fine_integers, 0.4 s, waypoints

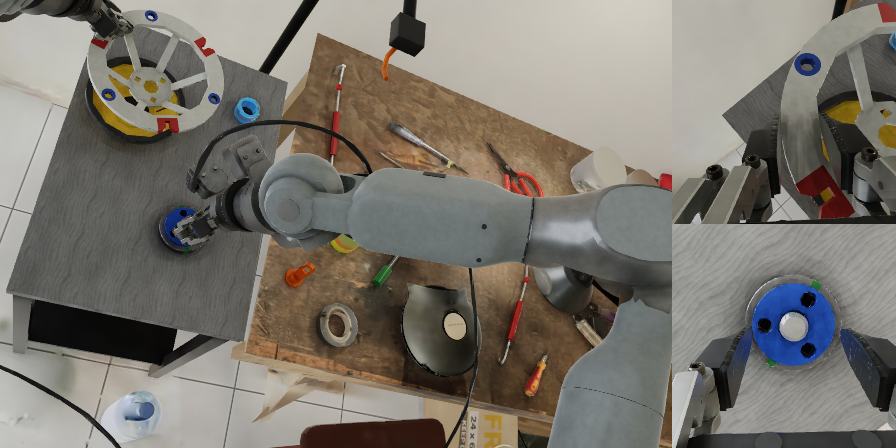R 432 86 56, 16 18 -97, 75 -66 0, 60. L 671 262 141, 50 -40 -77, -63 -78 -1, 25. Camera 82 235 926, 40 -37 -84, 11 -89 44
43234,8623,5578,-27509,-12508,-3351,5962,67082,26178,14136,26049,-9275,9462,2505

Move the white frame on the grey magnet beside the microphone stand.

43436,9030,1195,-27433,-12594,-3339,9616,67082,26184,14131,26072,-9268,9452,0
